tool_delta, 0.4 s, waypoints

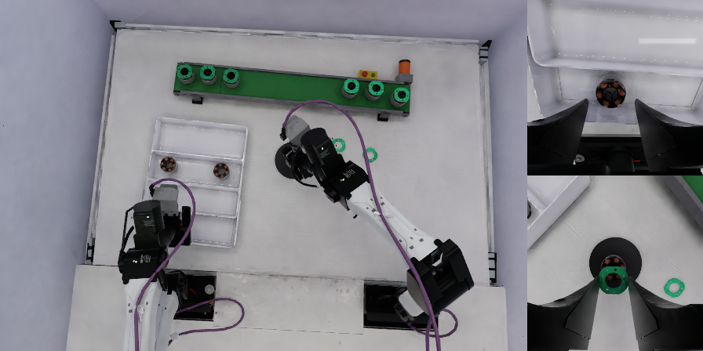R 90 973 201, -43 76 48, 75 1 66, 39. L -242 1004 17, 2 89 45, 100 0 -4, 66. Camera 1064, 0 99 15, 100 0 0

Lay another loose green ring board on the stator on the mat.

R496498520500499500461 L503499514500504499501
